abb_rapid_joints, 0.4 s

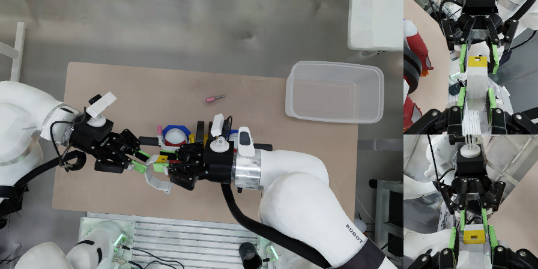R joints 85 -13 -44 -126 95 136 -64, 403 101 340, -1 99 -17, 60 -13 -79, 39. L joints -51 -11 48 -125 -65 82 70, 392 148 322, -41 -90 -15, -60 14 79, 26. Camera 448 11 819, 5 0 -100, 8 -100 0
T_ROB_R: MoveAbsJ [85.4,-12.6,-44.3,-126.2,94.6,135.9,-63.9], vmax, fine, tool0;
T_ROB_R: g_MoveTo 38.6;
T_ROB_L: MoveAbsJ [-50.7,-11.4,47.6,-125.3,-64.9,82.2,70.2], vmax, fine, tool0;
T_ROB_L: g_MoveTo 25.9;

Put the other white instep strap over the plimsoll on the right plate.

T_ROB_R: MoveAbsJ [83.9,-15.6,-44.0,-128.2,92.1,136.0,-63.4], vmax, fine, tool0;
T_ROB_R: g_MoveTo 38.1;
T_ROB_L: MoveAbsJ [-50.8,-11.5,47.5,-125.4,-64.9,82.2,70.3], vmax, fine, tool0;
T_ROB_L: g_MoveTo 0.2;
